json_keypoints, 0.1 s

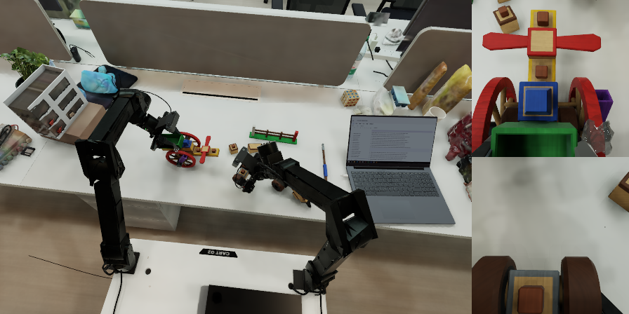R 334 -54 61, 28 54 -79, 90 -43 3, 76. L 418 207 121, -5 -73 -69, -100 7 -1, 52. Camera -101 -41 888, 52 3 -85, 9 -100 2
{"right": {"points": [300.1, -118.7, 156.4, 290.4, -33.4, 59.9, 376.9, -74.4, 62.4]}, "left": {"points": [423.2, 293.9, 203.0, 381.9, 209.1, 120.6, 453.4, 204.1, 121.1]}}

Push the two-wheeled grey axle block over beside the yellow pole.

{"right": {"points": [358.2, -74.9, 159.8, 349.0, -8.0, 56.9, 402.6, -21.6, 58.0]}, "left": {"points": [422.9, 293.7, 203.2, 402.3, 207.6, 120.8, 432.5, 205.4, 121.1]}}
